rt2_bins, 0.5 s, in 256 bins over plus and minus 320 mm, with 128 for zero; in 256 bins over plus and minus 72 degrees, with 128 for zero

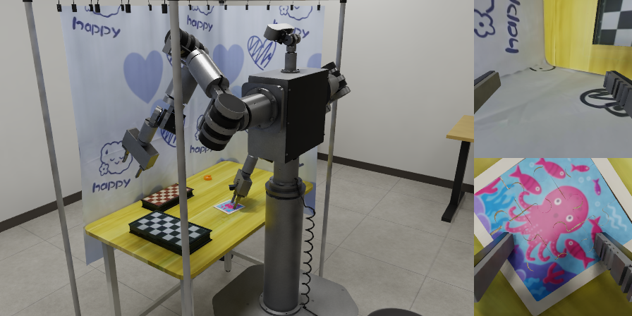R 305 -57 17, 25 27 -93, 71 -70 -1, 59. L 464 400 308, 57 -2 -82, -82 0 -57, 78. Camera -761 1381 901, 55 -76 -34, -81 -59 0

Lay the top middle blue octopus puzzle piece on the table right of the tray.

0 127 126 128 128 128 129 64 128 128 128 128 128 128 1
